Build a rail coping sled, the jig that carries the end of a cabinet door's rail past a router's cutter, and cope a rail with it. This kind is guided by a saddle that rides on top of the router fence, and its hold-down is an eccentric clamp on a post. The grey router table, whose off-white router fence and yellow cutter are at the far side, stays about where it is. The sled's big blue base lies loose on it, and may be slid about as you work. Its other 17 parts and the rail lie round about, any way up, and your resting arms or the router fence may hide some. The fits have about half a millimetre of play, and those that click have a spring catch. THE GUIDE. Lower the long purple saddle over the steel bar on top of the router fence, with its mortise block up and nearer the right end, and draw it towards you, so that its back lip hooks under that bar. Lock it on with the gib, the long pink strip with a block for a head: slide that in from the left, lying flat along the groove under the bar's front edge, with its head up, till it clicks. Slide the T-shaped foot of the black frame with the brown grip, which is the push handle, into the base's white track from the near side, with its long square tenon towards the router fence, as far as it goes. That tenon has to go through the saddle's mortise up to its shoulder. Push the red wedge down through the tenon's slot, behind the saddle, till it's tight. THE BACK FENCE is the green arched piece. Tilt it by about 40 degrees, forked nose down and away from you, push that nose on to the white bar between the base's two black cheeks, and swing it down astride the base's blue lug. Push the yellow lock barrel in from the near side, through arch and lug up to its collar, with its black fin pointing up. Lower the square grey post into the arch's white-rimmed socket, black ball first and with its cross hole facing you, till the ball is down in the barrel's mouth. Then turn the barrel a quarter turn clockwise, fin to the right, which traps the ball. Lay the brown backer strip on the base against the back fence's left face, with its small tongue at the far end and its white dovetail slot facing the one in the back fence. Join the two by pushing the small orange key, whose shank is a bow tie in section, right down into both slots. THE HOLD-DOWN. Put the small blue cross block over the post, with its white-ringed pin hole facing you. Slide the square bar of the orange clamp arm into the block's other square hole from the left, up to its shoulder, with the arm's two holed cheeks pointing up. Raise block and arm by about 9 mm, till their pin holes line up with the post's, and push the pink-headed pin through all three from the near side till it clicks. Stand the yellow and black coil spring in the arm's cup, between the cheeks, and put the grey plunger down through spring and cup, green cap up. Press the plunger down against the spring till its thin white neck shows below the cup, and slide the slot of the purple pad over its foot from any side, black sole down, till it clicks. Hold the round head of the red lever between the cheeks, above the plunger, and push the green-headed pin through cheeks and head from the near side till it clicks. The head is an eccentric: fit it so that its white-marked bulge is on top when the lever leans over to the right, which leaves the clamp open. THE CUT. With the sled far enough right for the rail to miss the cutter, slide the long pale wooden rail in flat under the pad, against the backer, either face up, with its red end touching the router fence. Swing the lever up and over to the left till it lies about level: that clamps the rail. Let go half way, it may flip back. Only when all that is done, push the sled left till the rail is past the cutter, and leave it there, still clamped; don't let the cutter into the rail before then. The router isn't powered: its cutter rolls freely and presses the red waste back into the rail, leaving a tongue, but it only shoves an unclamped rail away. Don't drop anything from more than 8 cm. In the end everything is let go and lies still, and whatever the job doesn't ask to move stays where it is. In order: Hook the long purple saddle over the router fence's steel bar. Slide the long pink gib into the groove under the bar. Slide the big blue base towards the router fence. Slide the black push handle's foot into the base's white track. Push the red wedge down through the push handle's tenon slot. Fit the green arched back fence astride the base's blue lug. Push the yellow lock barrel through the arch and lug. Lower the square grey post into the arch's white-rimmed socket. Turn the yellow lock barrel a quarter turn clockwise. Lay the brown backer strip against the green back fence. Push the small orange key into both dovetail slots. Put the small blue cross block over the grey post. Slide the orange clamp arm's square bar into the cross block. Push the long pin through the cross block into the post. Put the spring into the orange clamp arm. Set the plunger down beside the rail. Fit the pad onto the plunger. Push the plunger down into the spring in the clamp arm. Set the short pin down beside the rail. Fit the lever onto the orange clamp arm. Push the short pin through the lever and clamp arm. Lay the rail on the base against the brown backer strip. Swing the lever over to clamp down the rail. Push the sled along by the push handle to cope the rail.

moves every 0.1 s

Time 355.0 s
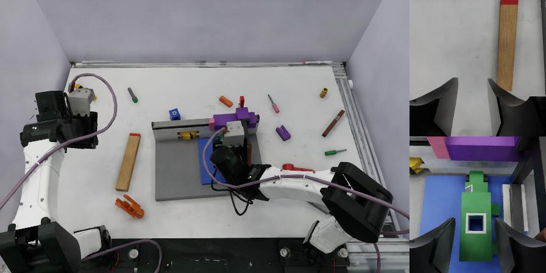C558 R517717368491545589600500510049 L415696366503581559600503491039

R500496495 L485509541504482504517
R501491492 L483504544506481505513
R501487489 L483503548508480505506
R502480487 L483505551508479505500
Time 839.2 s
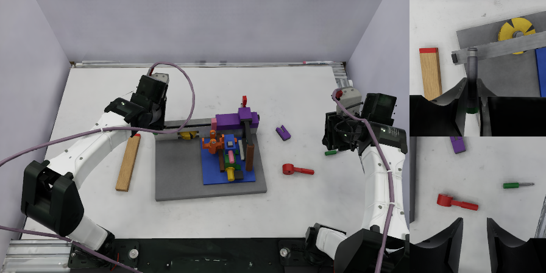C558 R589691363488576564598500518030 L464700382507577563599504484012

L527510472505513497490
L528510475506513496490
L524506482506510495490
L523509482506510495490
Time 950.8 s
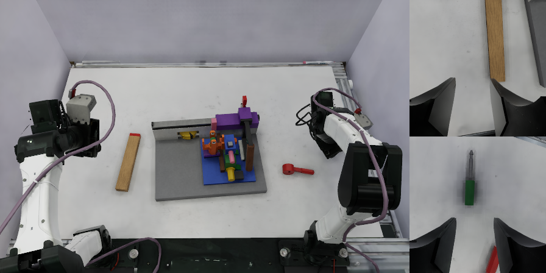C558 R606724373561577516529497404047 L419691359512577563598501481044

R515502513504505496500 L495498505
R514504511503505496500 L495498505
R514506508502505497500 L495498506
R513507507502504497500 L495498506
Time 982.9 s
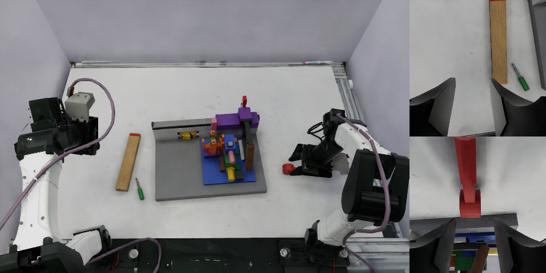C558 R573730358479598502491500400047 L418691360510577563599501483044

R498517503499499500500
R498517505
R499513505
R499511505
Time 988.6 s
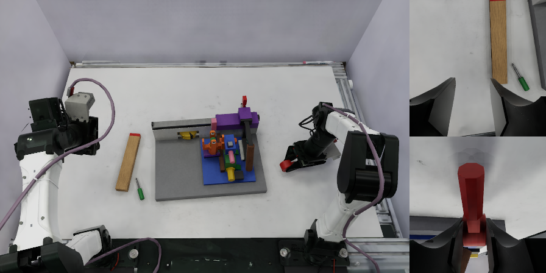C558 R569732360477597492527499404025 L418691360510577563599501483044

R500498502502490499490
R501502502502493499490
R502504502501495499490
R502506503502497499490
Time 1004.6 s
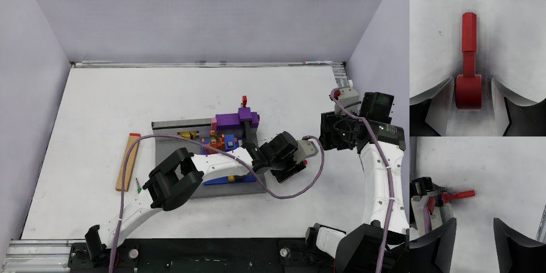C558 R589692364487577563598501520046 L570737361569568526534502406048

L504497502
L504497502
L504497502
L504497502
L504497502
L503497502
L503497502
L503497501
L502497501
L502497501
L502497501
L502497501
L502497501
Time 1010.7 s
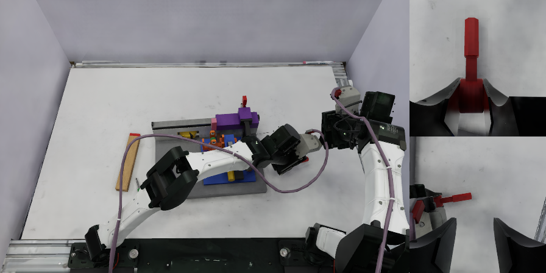C558 R589692364487576563598500519046 L570729361569568525532503405025

R500502498 L503495500
R500502498 L503495500
R506497499500499500491 L503495500
R513492499500499500491 L503495500
R520487499500499500493 L503495500
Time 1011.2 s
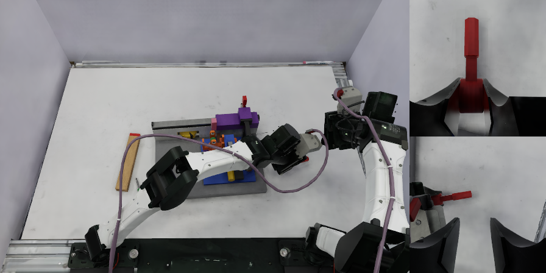C558 R591691364487577562598502518038 L570729361569568525532503405025

R524481501 L503496500
R521481501501497498500 L503497500
R518484500501496498500 L502499500
R514487499500496498500 L502499500
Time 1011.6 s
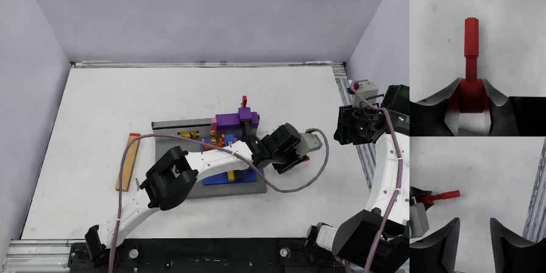C558 R598686364488577563599502517038 L571728361570567525532503405025

R512489499500496499500 L502500500
R509491499501496499500 L502500500
R507492500501497499500 L502500500
R504495499501497499500 L502500500
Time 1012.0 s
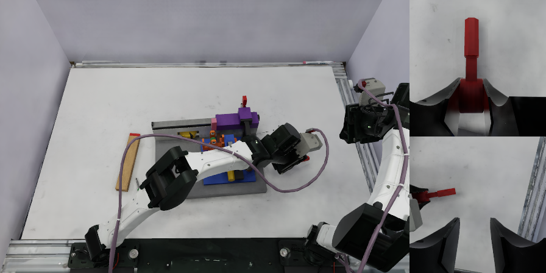C558 R601685364487577563598503518038 L571728361570567525532503405025

R502495500501497498500 L502500500
R502496501501498498500 L502500500
R502496501 L502500500
R502495501
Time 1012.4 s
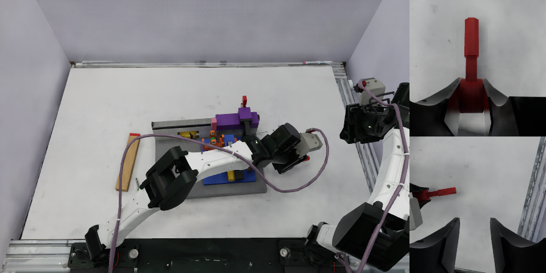C558 R601685364486577562598503518038 L571728361570567525532503405025

R502495501
R502495501
R502496501
R502496502
R502496502
R502497501
R502497501
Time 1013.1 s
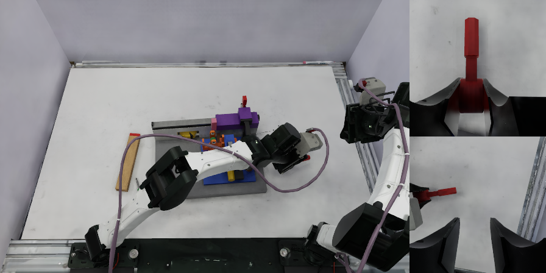C558 R601684364486577562598502519038 L571727361570566526532503405025

R502497501
R502497501
R502497501
R502497501
R502498501
R502498501
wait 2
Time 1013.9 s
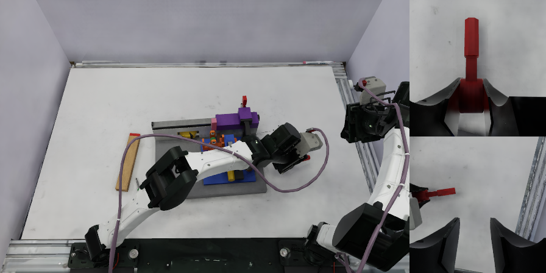C558 R601683364487577563598501519038 L571727361570566526532503405025

L501494506502502500490
L502487512505504500490
L502476521509508499490
L498474528512511500490
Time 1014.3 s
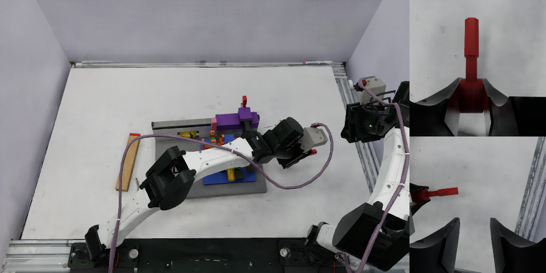C558 R601683364487577563598501520038 L575718364575560526528507404025

L492490524509509503490
L488494525510509504490
L487495524512510505490
L489496518511510505490
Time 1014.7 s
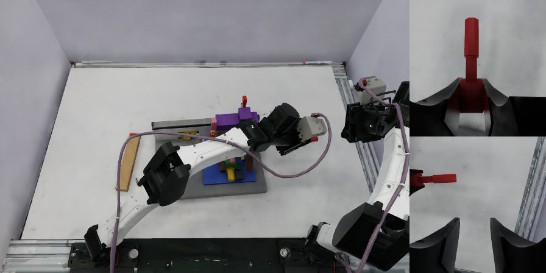C558 R601683364487577563598501520038 L573711372578556527520518404025

L489484521514511503490
L488478524517512502490
L488481520514510502490
R495500500499501504500 L486472522517510501490
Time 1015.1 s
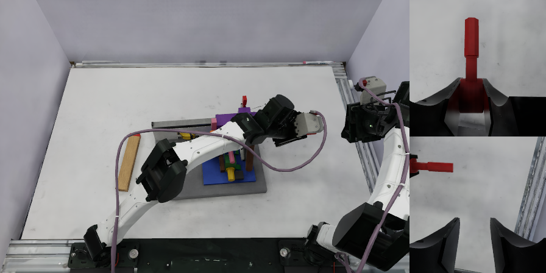C558 R601683364487577563598501520038 L571708378580554527511531405025

R490499501498502507500 L485461522520510500490
R482499501497504513500 L483453522523511499490
R475498501495506518500 L480450523526511498490
R468498501493508522500 L477455521527511498490
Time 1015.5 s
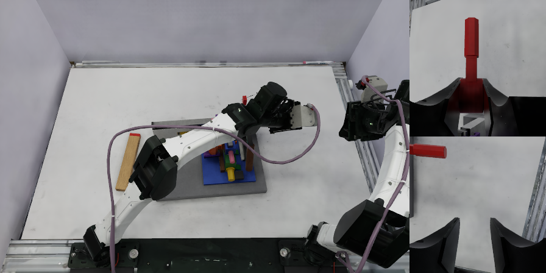C558 R599683365482577562598510516038 L567695384583547529503549413025

R463497501491509525500 L475463519527510500490
R459497501489509527500 L474471516527509501490
R459497499488510527500 L474474514528508501490
R458497499486511527500 L470477510528506501490
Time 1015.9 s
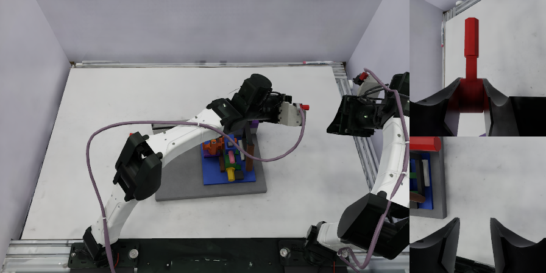C558 R590682366470577557595532507038 L560685388586539533496569427025

R458497498485511527500 L468475508529505501490
R459496499484511526500 L464474505530503501490
R460496499483511526500 L462474503530502501490
R460495498482511525500 L458478500530500501490
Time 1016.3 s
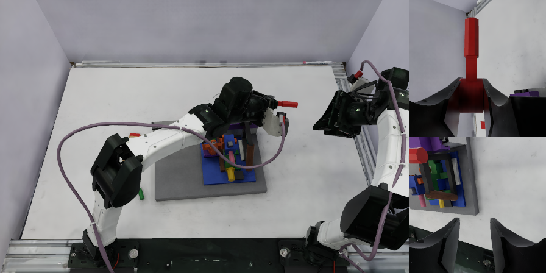C558 R580681367458576549586551493038 L549678386587531537492584447025

R459494498481511524500 L456482499530498502490
R469495497486509518500 L467490502523497502490
R470495497485509517500 L467494500522495502490
R470495497484509517500 L464497498522494502490
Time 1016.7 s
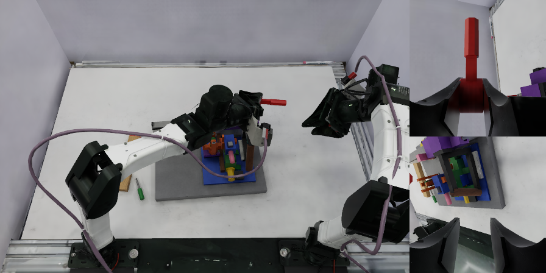C558 R572680367450575543575562478038 L539673383588523543492594467025

R473496498486507515500 L466505498517494504490
R471496498484507516500 L463503496518493504490
R470496498482509516500 L462498495519492503490
R474496498485507513500 L466504496515493503490
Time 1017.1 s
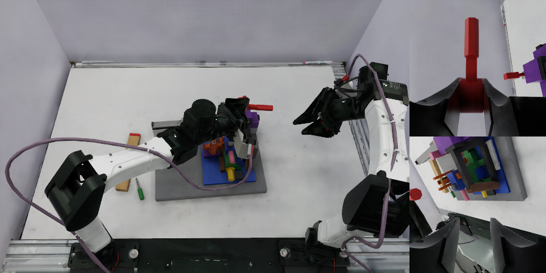C558 R565680367444574537565567465038 L529673379586518548490598482025

R471496497483507514500 L465507494514492504490
R470495497481508515500 L465506493515492503490
R466494498477509516500 L460514489515491504490
R463494498475510517500 L459516487514490505490
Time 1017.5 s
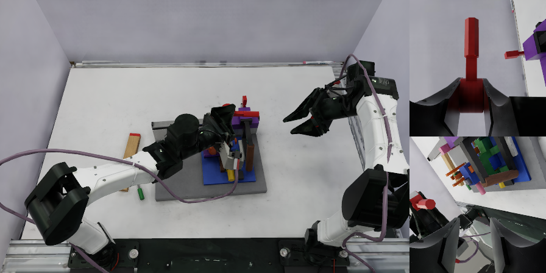C558 R558679368437572529555568451038 L519673374583513554488599495025

R463494498474510517500 L464512488513491504490
R463493496473511516500 L468511489512491504490
R463493496472511515500 L472513490510492504490
R463492497471510514500 L475515490508492504490
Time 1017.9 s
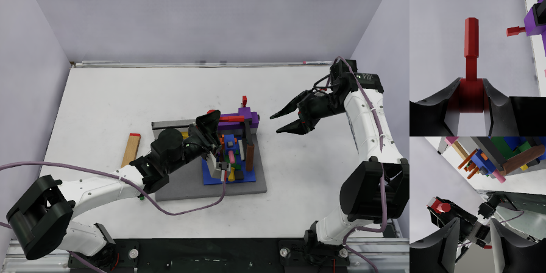C558 R548678368430569519542561433038 L509674370580508560486599505025

R464493497471510513500 L480517492506493504490
R466493498471510512500 L484516494504494503490
R468494496471510511500 L487516496503494503490
R469493496472509510500 L488517497502495503490
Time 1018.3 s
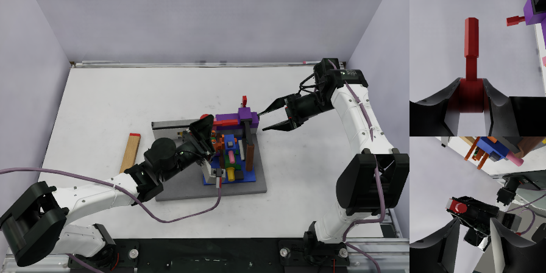C558 R539677369425566509531547417038 L506674367578505563485598510025

R471493496473508508500 L491517498501496503490
R472493496474508507500 L493516499500496503490
R474494496475507506500 L495515501499497503490
R476495495476507506500 L496515501499497503490
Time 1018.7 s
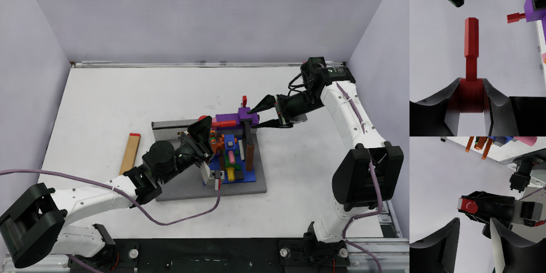C558 R532676369422563501524532408038 L504674366577504564485598511025

R479496495478506505500 L496516501499497503490
R481496495479505504500 L496517501498497504490
R482497495482504504500 L496517501498497504490
R483498495484503503500 L497517501498497504490
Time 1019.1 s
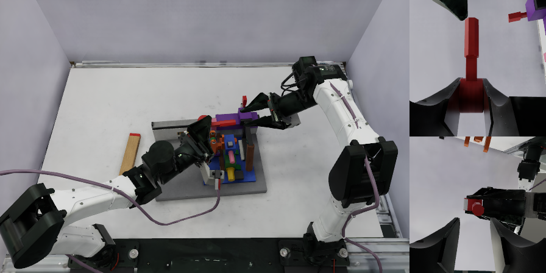C558 R527676370420561497519520404038 L504674366577504564486598512025

R487499494487503503500 L497518501498498504490
R488501494489502502500 L497519501498498504490
R489503494492501502500 L497519502498498504490
R488505494493501501500 L497519502498498504490
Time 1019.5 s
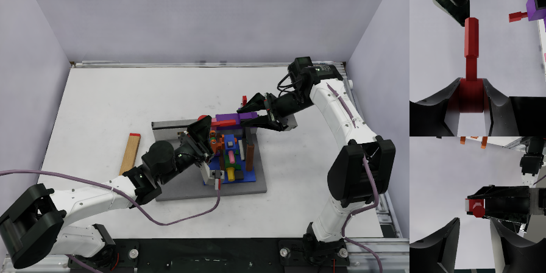C558 R525676370420560495517514403038 L504674366577503564486598512025

R488506494494500501500 L497519501498498504490
R490507494494500501500 L498519501498498504490
R492507493494500501500 L498519501498498504490
R494508493494501501500 L497519502498498504490
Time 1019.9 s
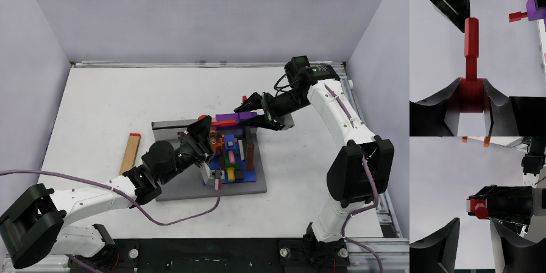C558 R523675370420559495517515403038 L504674366577503564486598512025

R495508492493500501500 L497519502498498504490
R496508491493500501500 L497519502498498504490
R496505491494500501500 L498519501498498504490
R496505491494500501500 L498519501498498504490
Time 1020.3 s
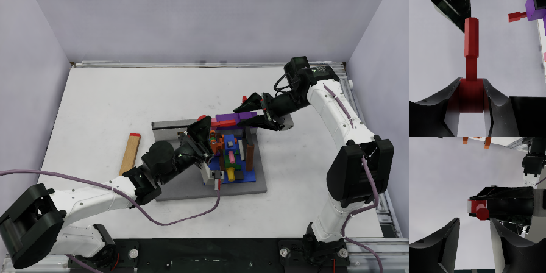C558 R523676370420559495517515403038 L504674366577504564485598512025

R496505491494500501500 L498518501498498504490
R496505491494500501500 L498516502498498503490
R496506491494500501500 L498515502498498503490
R496504492495500501500 L498515502498498503490
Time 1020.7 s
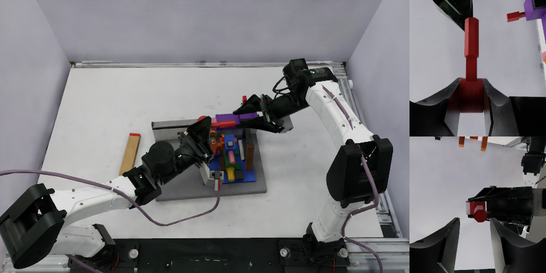C558 R522678369420559493517511402038 L504674366577504564485598512025

R497501494497500501500 L498515502498498503490
R498498496 L498515502498498503490
R499498496 L498515502498498503490
R499498496 L499514502498498503490
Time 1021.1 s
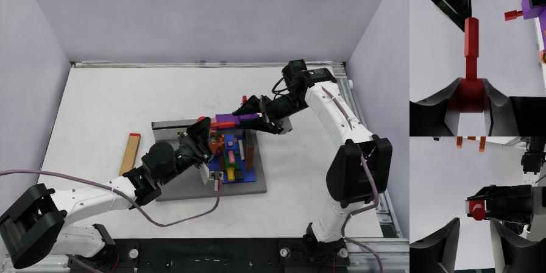C558 R522678369419559493517511402038 L503676366576505565484598511025

R499498496 L500511502499499502490
R499498496 L500508501
R499498496 L501506500
R499498495 L501504500
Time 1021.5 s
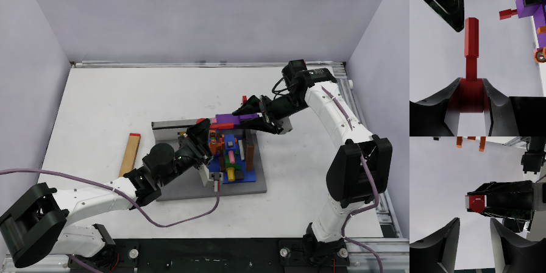C558 R522678369419559493516510402038 L503677366575506566483598510025

R499499496 L501503501
R499499496 L501503501
R500498497 L501504501
R500498497 L502504500
R500498497 L502504500
R500498497 L502504501
R500498497 L501504501
R500497497 L501504501
R500496498 L502504501
R500496498 L502504500
R500496499 L502504500
R500496498 L501504501
R500496498 L501504501
R500496498 L501504501
R500496498 L502504500
R500496499 L502504500
R500496499 L502504500
R500496499 L501503501
